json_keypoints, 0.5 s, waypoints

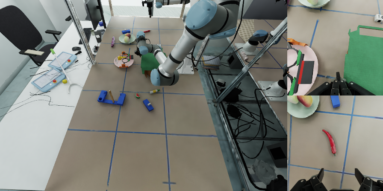R 348 -746 201, -7 2 -100, 12 -99 -3, 88. L 450 -34 97, 3 -31 -95, -99 -12 0, 0. Camera 388 1115 996, 1 -56 -83, -100 -3 1
{"right": {"points": [356.7, -749.3, 320.4, 341.7, -693.0, 202.5, 354.6, -799.8, 198.9]}, "left": {"points": [445.6, 2.8, 211.3, 439.8, -35.1, 97.2, 459.7, -32.7, 97.1]}}

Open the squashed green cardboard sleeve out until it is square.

{"left": {"points": [441.3, 2.7, 214.6, 434.9, -35.2, 100.5, 454.7, -32.3, 100.2]}}
